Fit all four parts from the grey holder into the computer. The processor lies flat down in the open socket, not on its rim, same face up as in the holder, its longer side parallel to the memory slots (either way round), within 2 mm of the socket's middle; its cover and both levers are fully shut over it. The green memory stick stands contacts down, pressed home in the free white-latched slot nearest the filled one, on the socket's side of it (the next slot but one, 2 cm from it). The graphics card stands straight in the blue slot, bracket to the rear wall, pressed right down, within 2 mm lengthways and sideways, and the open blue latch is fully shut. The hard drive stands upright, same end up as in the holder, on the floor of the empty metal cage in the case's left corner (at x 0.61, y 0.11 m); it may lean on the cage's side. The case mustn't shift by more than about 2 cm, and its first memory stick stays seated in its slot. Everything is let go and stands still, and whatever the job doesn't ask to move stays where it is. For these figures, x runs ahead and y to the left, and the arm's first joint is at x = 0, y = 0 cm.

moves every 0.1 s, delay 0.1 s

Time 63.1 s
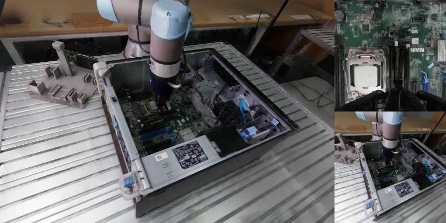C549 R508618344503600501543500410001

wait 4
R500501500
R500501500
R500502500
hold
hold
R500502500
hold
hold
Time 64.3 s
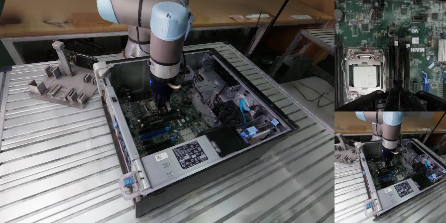C549 R508619344503600501543500410001

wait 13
R500502501500500501514
R500502501500500501507
R500502501500500501507
R500501501500500500507
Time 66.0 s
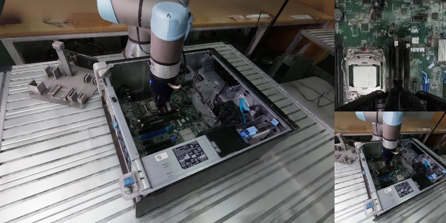C549 R508619344503600501543500410005

hold
hold
hold
hold
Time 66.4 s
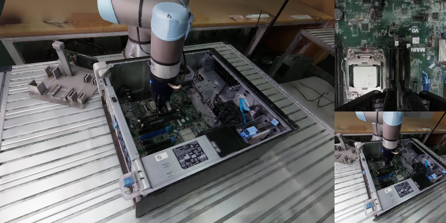C549 R508619344503600501543500410008

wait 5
R500493500
R501486499501501500500
R500468500500500501500
R499451499500498501500
R489434507499487501500
R479421515499475500500
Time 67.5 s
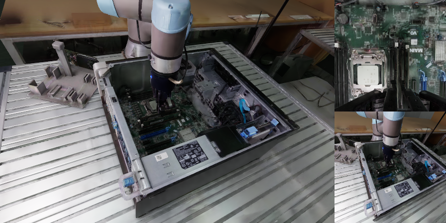C549 R508613345503600502543500410008

R462416528499460500500
R449415538499448500500
R435427549499437500500
R427441555499432500500
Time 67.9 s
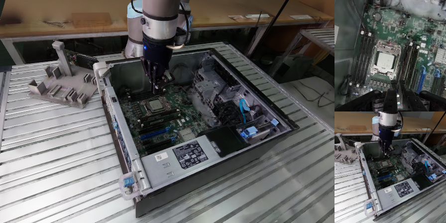C549 R500594350502600502567500426008

R439459546499445500500
R434475550499442500500
R448487541499454500500
R443495545499451500500
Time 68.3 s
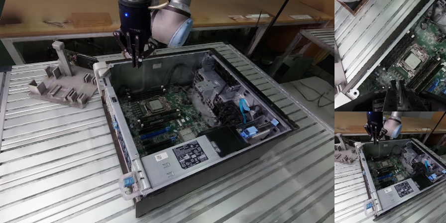C549 R485583361502600502594499465008

R455499536499462500500
R447501540499457500500
R457501533499465500500
R449501538499458500500
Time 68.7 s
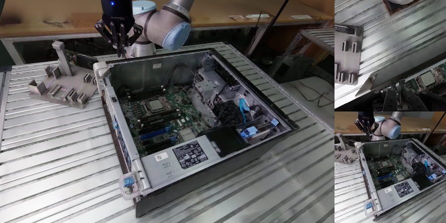C549 R473582371501600502600499501008

R458500532500465501500
R450500538499459501500
R458500532500465501500
R450500538499459500500
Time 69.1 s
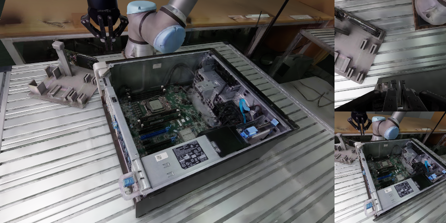C549 R462582379500600501595499532008

R458500532500465500500
R450505538499457500500
R458506532499464500500
R450510538499456500500
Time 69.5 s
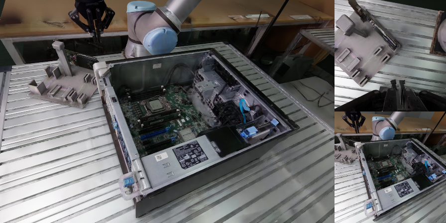C549 R450582387500600501580499561008

R458509532499463500500
R453519535499457501500
R450529537499452501500
R455539534499454501500
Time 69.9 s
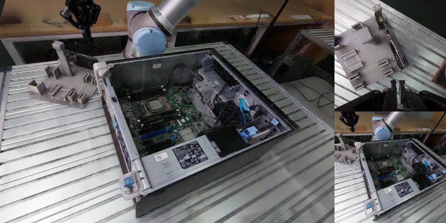C549 R440585395500600500555500584008

R460546529500457500500
R474544520500470500500
R485539512500482500500
R493527506500491500500
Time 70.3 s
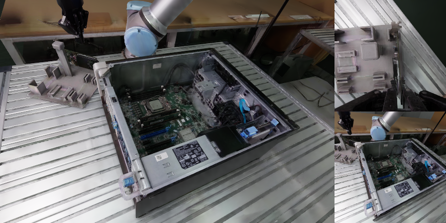C549 R430595402500600500523500597008

R497517503500497500500
R499509501
R499505501
R499502500
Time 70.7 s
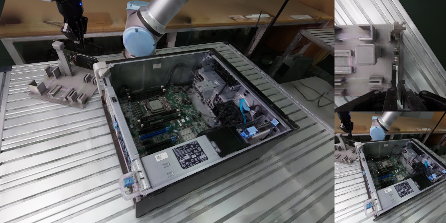C549 R429600403500600500518500598008

hold
hold
hold
hold
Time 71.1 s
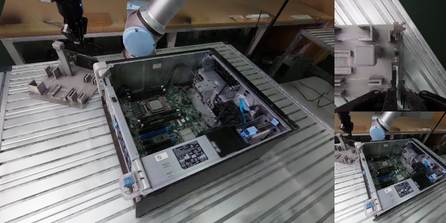C549 R429601403500600500518500598008

hold
R500505500500499500523
R500510500500499500523
R501520501500498500523
R501528501501498500523
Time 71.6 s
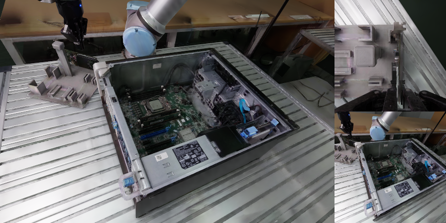C549 R429602403500600500518500598014

R501529501501498500513
R501528501
R501523500
R500518500
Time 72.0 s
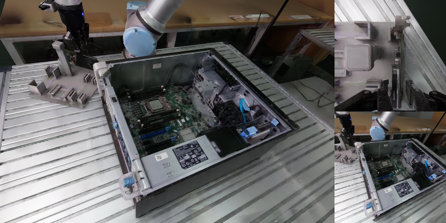C549 R429608403500600500516500599032

R500512500
R500507500
R500504500
hold
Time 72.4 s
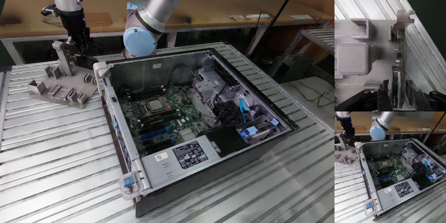C549 R429612403500600500516500599032

hold
hold
hold
hold
R500500500500500500468
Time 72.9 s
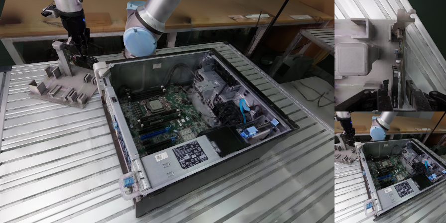C549 R429612403500600500516500599032

R500500500500500500468
R500500500500500500468
hold
R500500500500500500479
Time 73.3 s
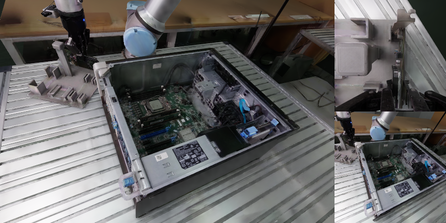C549 R429612403500600500516500599018

R500500500500500500485
R500500500500500500485
R500500500500500500485
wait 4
R500496500
R500491500499501499490
R500483500
R499475500
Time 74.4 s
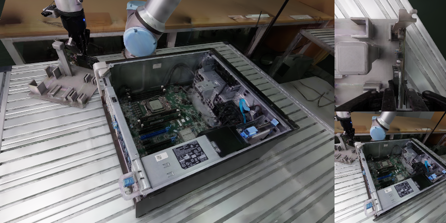C549 R429612403500600500516500599016

R499461500
R500449500
R499429500
R498413501
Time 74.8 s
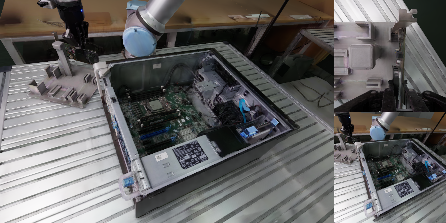C549 R429603403501600500517500599016

R503401497500499501490
R508393494
R523396481500495500490
R536401469501493500490
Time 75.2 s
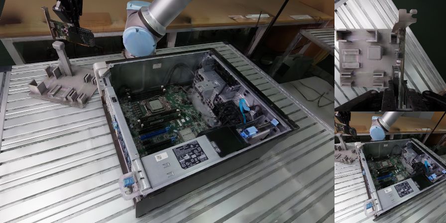C549 R429581403501600500516500599016

R554420454501489500490
R567438442501486499490
R576461434501484499490
R581479430501483499490
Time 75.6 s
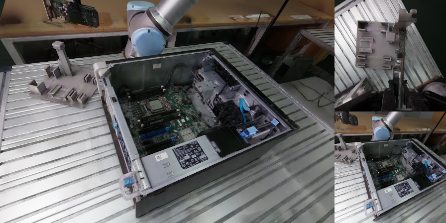C549 R440561393501600501508499600016

R583491428501483499490
R584497427501483499490
R584499427501483499490
R585500426501483499490
